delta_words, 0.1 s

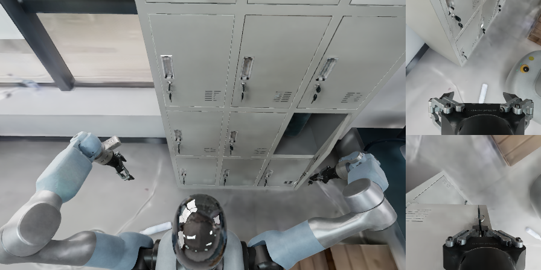R 561 1114 493, -30 93 22, -61 -1 -79, 5. L -334 988 477, 26 96 14, 50 -1 -86, 103. Camera 1778, 0 83 56, 100 0 0

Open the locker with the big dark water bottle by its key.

R right 12 up 1 near 5 ccw 2 close 5 L right 0 close 1
